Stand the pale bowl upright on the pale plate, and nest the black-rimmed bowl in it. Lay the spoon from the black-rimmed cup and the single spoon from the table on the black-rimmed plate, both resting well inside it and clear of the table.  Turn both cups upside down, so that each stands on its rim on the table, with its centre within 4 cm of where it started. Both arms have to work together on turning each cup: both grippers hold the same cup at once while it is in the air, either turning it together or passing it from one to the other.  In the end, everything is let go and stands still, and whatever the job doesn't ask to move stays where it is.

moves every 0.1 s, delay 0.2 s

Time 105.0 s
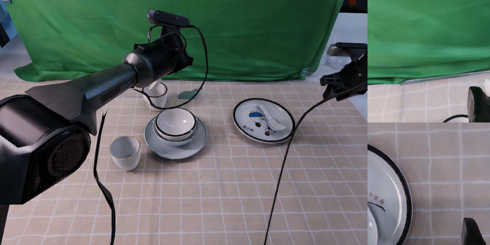C548 R607604369501594534600501497030 L488586389487552584597524501006

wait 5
L503496499500503501494
L507492498500504502494
L514485495502509506494
L521481493503513509494
L529481491504517511494
L536484489505520513494
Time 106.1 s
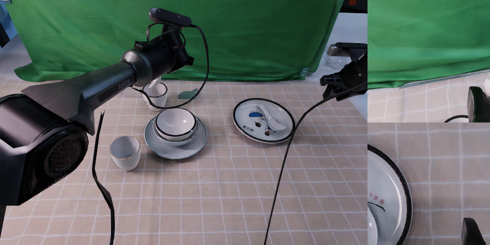C548 R607604369501594534600501497030 L490583388490552585596528494006

L538491488505522515494
L538495487505522515494
L537498487505522515494
L537499488505521515494
L538501488506522515494
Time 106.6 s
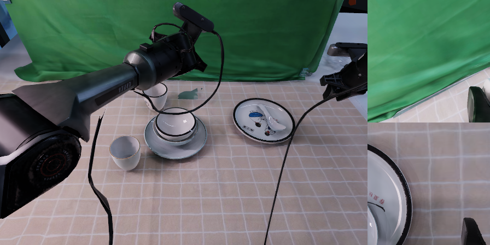C548 R607604369501594534600501497030 L501580384505547588586544472006

L538502487506522516494
L538504486506522515494
L538505486506522515494
L538506486505522515494
L538508487505522515494
